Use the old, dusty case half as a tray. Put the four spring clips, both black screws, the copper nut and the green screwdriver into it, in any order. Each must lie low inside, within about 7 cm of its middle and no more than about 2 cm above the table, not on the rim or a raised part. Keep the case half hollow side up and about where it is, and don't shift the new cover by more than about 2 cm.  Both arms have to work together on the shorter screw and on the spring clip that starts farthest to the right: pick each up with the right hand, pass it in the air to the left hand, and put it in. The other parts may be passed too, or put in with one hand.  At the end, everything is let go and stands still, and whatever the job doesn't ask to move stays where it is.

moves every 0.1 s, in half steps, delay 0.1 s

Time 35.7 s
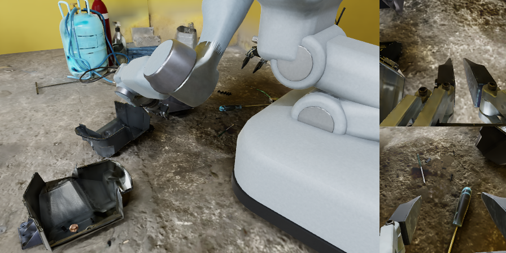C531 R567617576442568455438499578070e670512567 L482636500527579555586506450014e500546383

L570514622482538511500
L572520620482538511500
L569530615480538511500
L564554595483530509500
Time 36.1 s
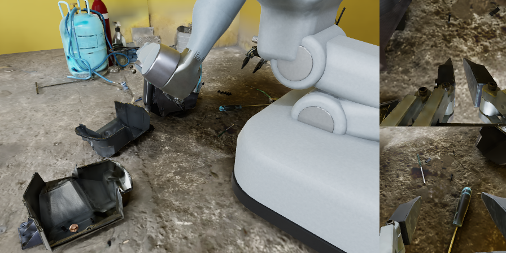C531 R567617576442568455438499578070e670512567 L497639525533587536569504428014e494555411

L553576579487520506500
L539588540490510502500
L526582522
L508564501
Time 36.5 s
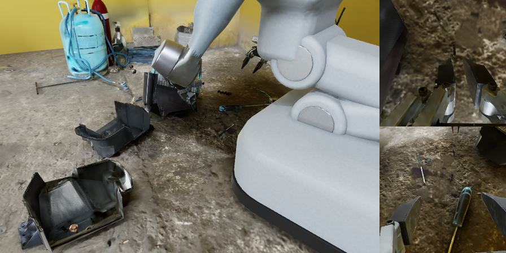C531 R567617576442568455438499578070e670512567 L508652540535590526559501419014e496559434

L506542497
L502520498
L499510496
L499504496
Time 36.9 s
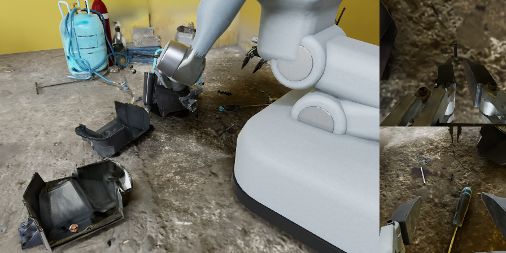C531 R567617576442568455438499578070e670512567 L509659540534590525559500420014e498560438

L499502496
L499502496
L499502496
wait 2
L504516501
L509528505
L513528504
L511524502
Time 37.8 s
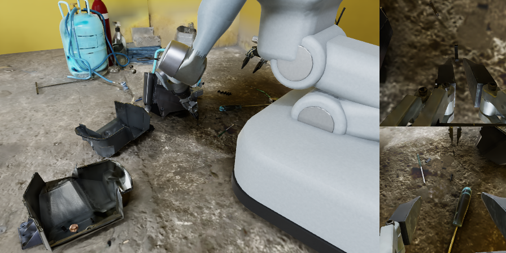C531 R567617576442568455438499578070e670512567 L510662541534591525559500419014e499561440

L509522503
L508518501
L506516501e493496509
L507516503e491494509
